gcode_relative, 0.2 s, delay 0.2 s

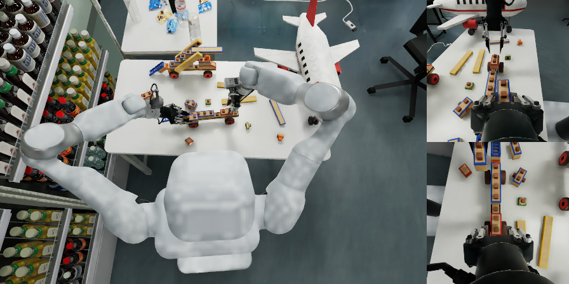R 513 -127 124, -1 25 -97, 100 3 0, 42. L 466 66 138, 6 -70 -71, -100 -9 0, 31. Camera -27 -25 1216, 32 -1 -95, -6 -100 -1

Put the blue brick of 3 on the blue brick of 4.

T1 G91 G1 X0.0 Y0.0 Z0.0 A0.0 B0.0 C0.0 S41.2
T2 G91 G1 X7.7 Y-22.6 Z7.8 A-0.1 B-0.5 C-1.3 S0.0
